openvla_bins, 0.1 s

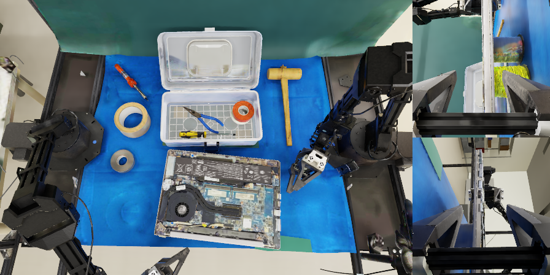R 247 138 710, -56 79 -27, 0 -32 -95, 53. L -59 302 649, 76 -61 22, -1 33 94, 53. Camera 818, 0 -33 -94

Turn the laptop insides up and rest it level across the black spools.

done
